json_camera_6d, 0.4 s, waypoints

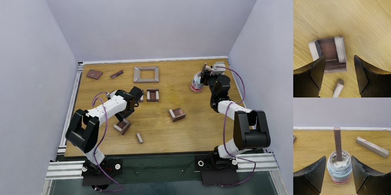R 343 -144 980, -7 -81 58, 100 -8 2, 46. L -138 105 986, -39 20 90, 70 -58 43, 52. Camera 970, -2 -53 -85
{"right": {"position": [0.343, -0.144, 0.980], "rotation": [-0.026, -0.577, -0.817, 0.997, -0.076, 0.022], "gripper": 0.046}, "left": {"position": [-0.138, 0.105, 0.986], "rotation": [-0.602, -0.794, -0.085, 0.698, -0.575, 0.427], "gripper": 0.052}}

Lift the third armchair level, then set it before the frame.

{"right": {"position": [0.343, -0.144, 0.981], "rotation": [-0.026, -0.577, -0.817, 0.997, -0.075, 0.022], "gripper": 0.046}, "left": {"position": [-0.134, 0.117, 0.973], "rotation": [-0.334, -0.930, 0.155, 0.914, -0.279, 0.296], "gripper": 0.052}}
